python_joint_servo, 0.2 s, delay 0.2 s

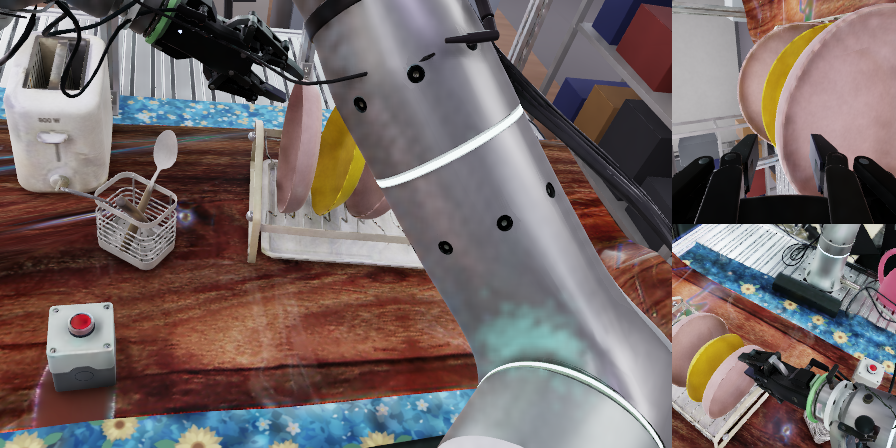R joints 42 -51 -6 70 -40 -17 49, 639 52 254, -10 -90 -43, 4 43 -90, 34. Camera -128 232 732, 68 -28 -68, -19 -96 20
arm.servo_j([0.728, -0.896, -0.105, 1.224, -0.690, -0.295, 0.848])
arm.gripper.move(0.034)

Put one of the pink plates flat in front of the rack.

arm.servo_j([0.713, -0.881, -0.107, 1.272, -0.699, -0.262, 0.857])
